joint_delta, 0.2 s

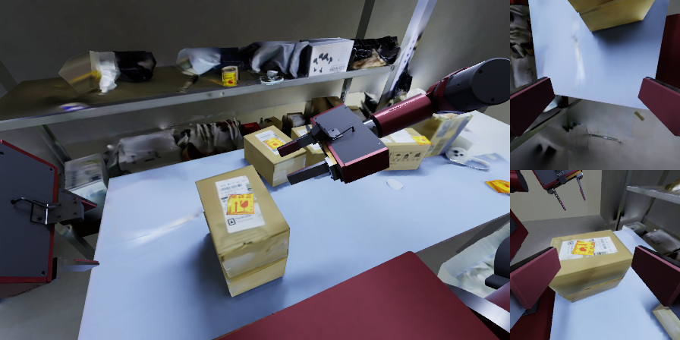R joints 48 38 -34 -129 -29 -16 142, 372 -206 280, 22 88 -41, 97 -24 0, 76. L joints -85 80 62 -129 11 -30 -122, 367 157 249, 30 -25 -92, -95 -1 -31, 92. Torso joints 387. Base. Head -22 42. Camera 90 -22 556, 69 -27 -67, -37 -93 0

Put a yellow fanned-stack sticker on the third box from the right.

R503489502503500487498499 L500500500500500500500499 B500500500 E501500
